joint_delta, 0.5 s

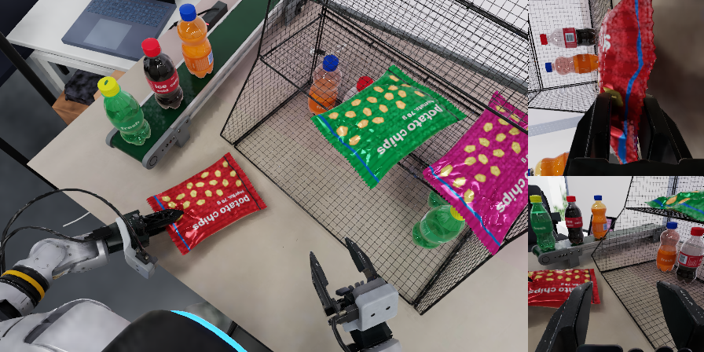R joints -4 -37 -5 -44 47 36 25, 261 -34 180, 56 83 0, 83 -56 -1, 53. L joints 36 50 15 -4 59 -42 23, 192 236 58, 84 -45 -28, -24 16 -96, 16. Camera 103 -24 684, 36 25 -90, 57 -82 0

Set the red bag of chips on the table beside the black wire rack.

R500500500500500500500501 L511500491502497503500496
